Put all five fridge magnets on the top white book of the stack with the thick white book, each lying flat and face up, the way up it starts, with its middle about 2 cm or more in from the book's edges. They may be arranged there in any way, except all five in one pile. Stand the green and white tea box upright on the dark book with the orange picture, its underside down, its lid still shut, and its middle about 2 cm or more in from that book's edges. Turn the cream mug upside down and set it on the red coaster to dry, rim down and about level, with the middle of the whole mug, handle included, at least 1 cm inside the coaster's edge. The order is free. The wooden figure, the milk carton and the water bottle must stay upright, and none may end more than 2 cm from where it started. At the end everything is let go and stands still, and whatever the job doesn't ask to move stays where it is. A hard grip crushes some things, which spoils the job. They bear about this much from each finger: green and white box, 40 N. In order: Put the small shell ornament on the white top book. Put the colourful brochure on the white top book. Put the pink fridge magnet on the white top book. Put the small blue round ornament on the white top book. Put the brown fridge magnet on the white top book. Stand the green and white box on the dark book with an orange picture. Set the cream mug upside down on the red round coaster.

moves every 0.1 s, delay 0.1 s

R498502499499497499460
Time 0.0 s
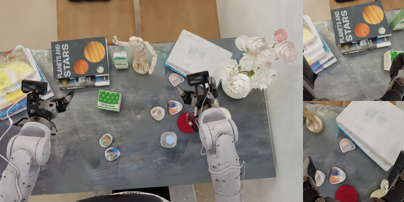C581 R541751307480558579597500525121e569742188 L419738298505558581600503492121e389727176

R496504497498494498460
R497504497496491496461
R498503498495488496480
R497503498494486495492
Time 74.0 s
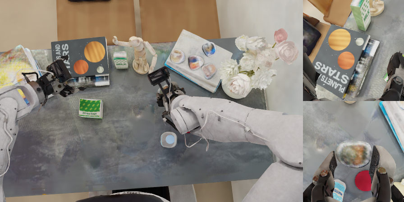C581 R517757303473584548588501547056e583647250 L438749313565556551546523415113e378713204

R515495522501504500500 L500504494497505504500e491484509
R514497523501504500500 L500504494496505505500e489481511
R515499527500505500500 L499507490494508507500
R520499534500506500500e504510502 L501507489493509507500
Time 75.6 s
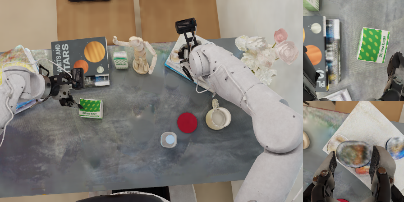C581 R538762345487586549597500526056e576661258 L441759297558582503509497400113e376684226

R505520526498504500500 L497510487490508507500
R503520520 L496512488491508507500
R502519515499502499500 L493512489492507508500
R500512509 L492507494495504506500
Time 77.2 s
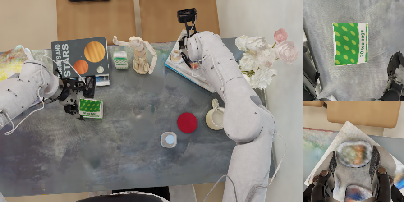C581 R540774356490587548598499521056e565677262 L442769287547585479496478403113e394664244

R498501499
hold
hold
hold
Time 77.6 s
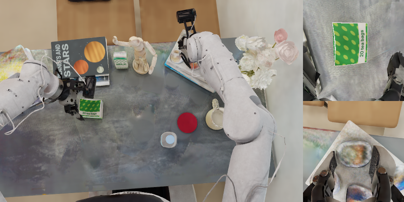C581 R540774356490587548598500521056e565677262 L442769287547585478496478403113e395664244

hold
L503510498498500500500
L506518496496500501500
L505515496497500501500
L504513498498500500500
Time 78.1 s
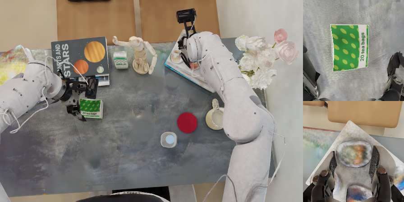C581 R540774356490587548598500521056e565677262 L444774286547585475496474403113e398667246

L503513498498500500500e515507507
L503514496497500501500
L501512498
L500507499
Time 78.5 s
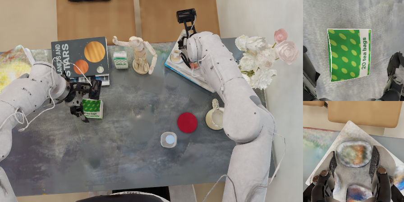C581 R540774356490587548598500521056e565677262 L445778286547584473496472404113e402670248

L501506499
L502506499499500500500e512502504
L503507499e515503505
L500508499499500501500
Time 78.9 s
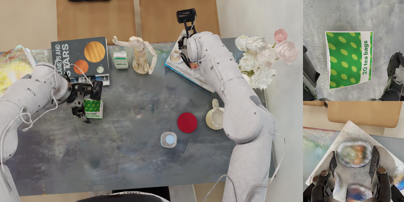C581 R540774356490587548598500521056e565677262 L446781284547584472496470405113e405672249

L500507500499500500500
L501505499
Le507500502
L500500500500500500494e505498502
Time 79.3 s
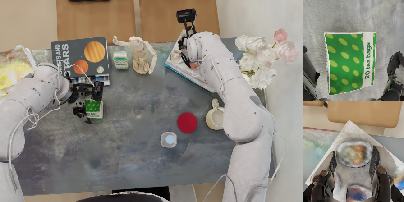C581 R540774356490587548598500521056e565677262 L446783284547583471496469405113e407673250

L499499501500500501494
L500499502500500500487
L500499501500500500487
L500499501500500500487
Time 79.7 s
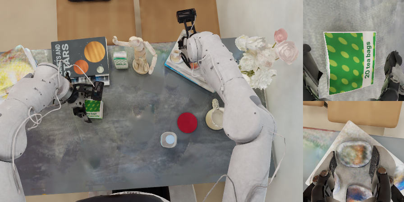C581 R540774356490587548598500521056e565677262 L446783285547583471496469405099e409673250

L500500500500500500487
L500500500500500500487
L500500500500500500487
L500500500500500500487
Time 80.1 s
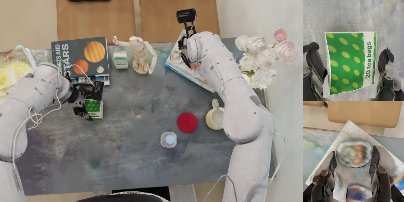C581 R540774356490587548598500521056e565677262 L446783285547583471496469405084e409673250

L500500500500500500487
L500500500500500500487
L500500500500500500494
L500500500500500500494
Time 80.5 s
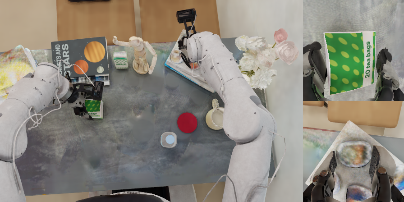C581 R540774356490587548598500521056e565677262 L446783285547583471496469405080e409673250

L500500500500500500494
L500500500500500500504
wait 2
R500500500500500500514 L500493500500497500500
R500500500500500500512 L499487500500495500500
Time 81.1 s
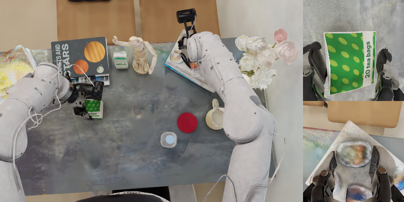C581 R540774356490587548598500521057e565677262 L446783285547583471497469405080e409672250

R500491497500500500508 L497483503500491500500
R501481494 L496483505500488500500
R500469492501502501500 L495484508500486501500
R500465489501504501500 L495485510500485501500
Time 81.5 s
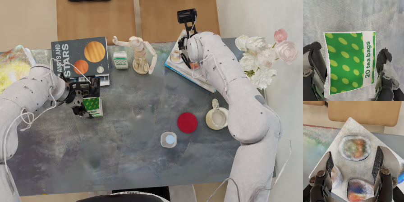C581 R540770354490587548598500520067e568673261 L446777286551583478510469406080e406665249

R497472490500503501500 L495488508501489500500
R495472488500504501540 L495490508500490500500
R495470483500507500540 L495489511500489500500
R494466482500507501540e519480489 L495488513500488500500
